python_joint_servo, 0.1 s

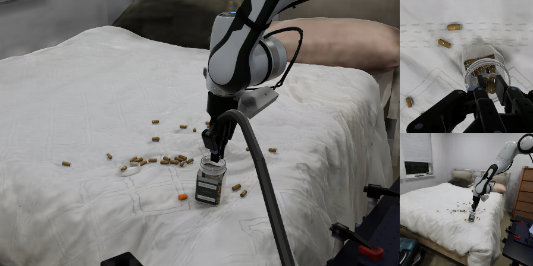R joints 11 26 -12 -130 13 162 -16, 563 -25 129, 11 -2 -99, -5 100 -2, 19. Camera -73 971 687, 52 -76 -39, -82 -57 0
arm.servo_j([0.194, 0.454, -0.214, -2.261, 0.220, 2.820, -0.277])
arm.gripper.move(0.019)

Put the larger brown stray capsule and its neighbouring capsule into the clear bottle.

arm.servo_j([0.144, 0.521, -0.161, -2.229, 0.253, 2.864, -0.320])
arm.gripper.move(0.003)
